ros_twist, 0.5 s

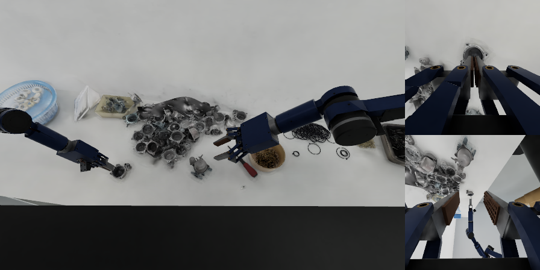R 295 -49 245, 0 70 -71, -100 0 0, 41. L 308 364 69, 0 -34 -94, 0 94 -34, 2. Base. Head 0 58. Camera 24 3 778, 52 0 -85, 0 -100 0

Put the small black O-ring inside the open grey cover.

right_twist: {linear: {x: 0.000, y: 0.000, z: 0.000}, angular: {x: 0.00, y: 0.00, z: 0.00}}
right_gripper: {position: 0.042}
left_twist: {linear: {x: -0.002, y: -0.019, z: -0.052}, angular: {x: 0.00, y: 0.00, z: 0.00}}
left_gripper: {position: 0.000}
cmd_vel: {linear: {x: 0.000, y: 0.000}, angular: {z: 0.000}}
head: {pan: 0.00, tilt: 0.00}
